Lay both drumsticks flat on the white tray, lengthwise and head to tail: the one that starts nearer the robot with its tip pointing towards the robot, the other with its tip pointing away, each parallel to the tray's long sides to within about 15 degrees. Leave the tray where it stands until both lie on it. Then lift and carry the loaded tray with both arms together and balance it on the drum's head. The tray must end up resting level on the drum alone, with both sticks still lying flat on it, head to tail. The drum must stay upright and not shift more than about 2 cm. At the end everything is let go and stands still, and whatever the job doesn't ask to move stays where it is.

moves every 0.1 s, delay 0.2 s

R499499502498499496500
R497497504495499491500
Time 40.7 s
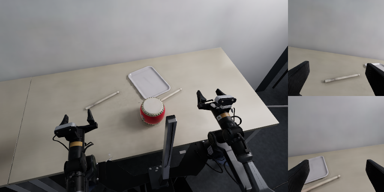C551 R576664387479499598597515521094 L428665358482501598598488518094

R495495507492497485500
R494493509490496480500
R492493511490495477500
R492494512490494476500
R491496513490493476494
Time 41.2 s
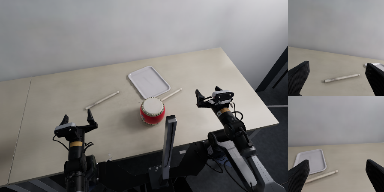C551 R574663390477512597597503523094 L428665358482501598598488518094

R491497513489492476494
R490498514489491476500
R490498515490490477500
R489500516490488477500
R488501516490487479500
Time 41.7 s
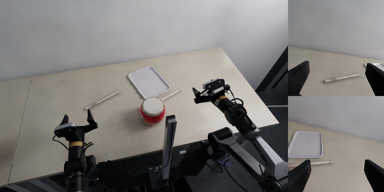C551 R570661395474534590591477534088 L428665358482501598598488518094

R487502516490486480500
R486503516490486481500
R485504516490486481495
R485505516490486481495
R485507516490485481500
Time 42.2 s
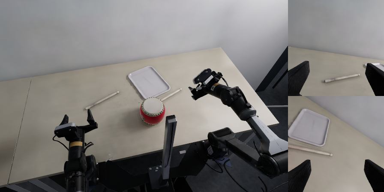C551 R564662402472554579573459554087 L428665358482501598598488518094

R485509516491484481500
R485511516491482482500
R484512516491482482500
R483513515490481483495
R482514514490482485495
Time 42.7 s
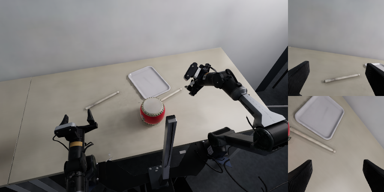C551 R558666408473572564548453574084 L428665358482501598598488518094

R482515513490481485500
R481516513490480486500
R481518512490480487500
R481519511489479488500
R480521510489479489500
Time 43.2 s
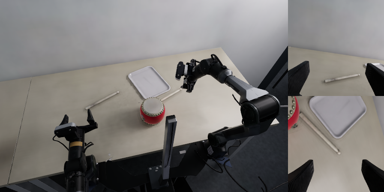C551 R550674415476586546517457589079 L428665358482501598598488518094

R480522509489479489500
R481523507489479490494
R481524506489478491494
R482523504489479492500
R484521503490482493500
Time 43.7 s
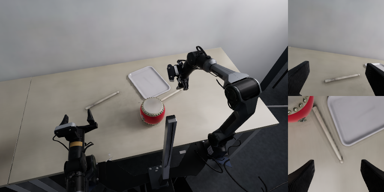C551 R543683420480595526484471594075 L428665358482501598598488518094

R488516501492486495500
R490513500493488496500
R492511499494490497500
R492509499495491498500
R494508498495492498500
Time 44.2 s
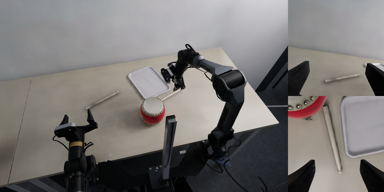C551 R538691422484598512463483591074 L428665358482501598598488518094

R495506498496494499500
R495506498496495499500
R494506498496494499500
R494506498496494499500
R495504497497496499500
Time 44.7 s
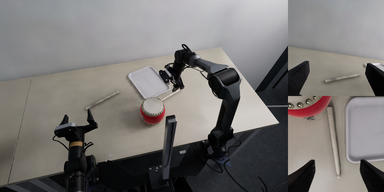C551 R536694422486599507455488588074 L428665358482501598598488518094

R497502497497497500500
R498501497
R498500497
R498500497
R499500498
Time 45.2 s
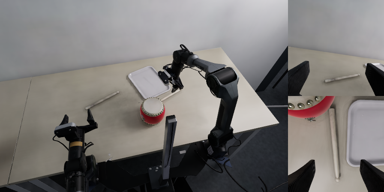C551 R535696422486599504451490587074 L428665358482501598598488518094

hold
hold
hold
hold
hold
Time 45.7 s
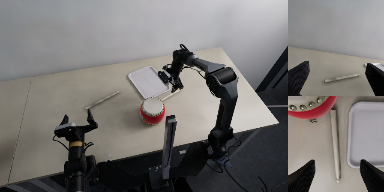C551 R535696421486599502450491586074 L428665358482501598598488518094

R500508501498499501491
R501515502496499502491
R502526504494497503485
R504533506492497504489
R505537507492496505484
R504536507492497505488
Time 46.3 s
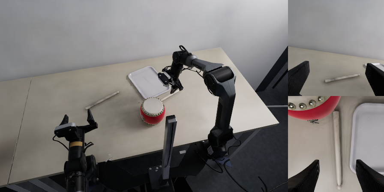C551 R535701421484599495448496585057 L428665358482501598598488518094

R503525507495498504495
R502520506497499503494
R501517505498499503494
R501516505
R501512505
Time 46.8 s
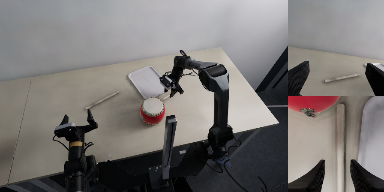C551 R536714422480597484444502583039 L428665358482501598598488518094

R501510504
R501509503
R501510502500500500500
R502511500
R502509500
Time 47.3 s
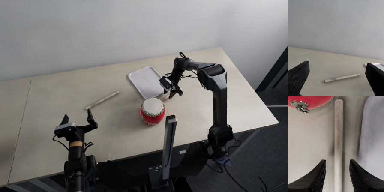C551 R535718423478596483443502582038 L428665358482501598598488518094

R501508500
R501509499
R502508499
R502506498
R502504498
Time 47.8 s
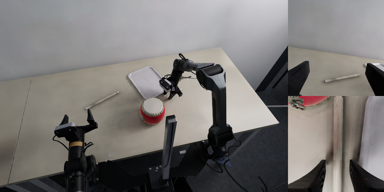C551 R535721423478596483443501582038 L428665358482501598598488518094

R502504498
R502504498
R502503498
R502502499
hold
hold
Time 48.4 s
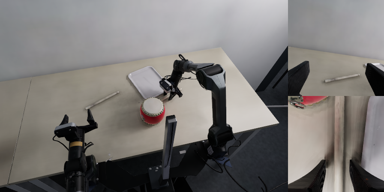C551 R535722423478596483443502582038 L428665358482501598598488518094

hold
R501500500500501500467 L500499502495500502500
R500500500500501500467 L499497505491500505500
R500492504500500500483 L498496509484501508500
R500484508500500501492 L498495513480501511500
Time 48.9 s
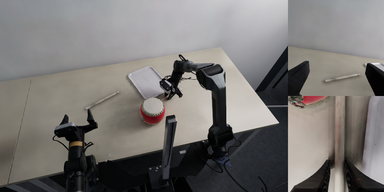C551 R536722423478596483444502583018 L428665358482503598598489519094

R499476513500503500492 L497496516477503512495
R499471516500505499492 L497498518476504512495
R496476518500512497490 L498500520476506512495
R495483519500517495490 L499501522476508511500
R494490518500521494490 L499503524477510510500
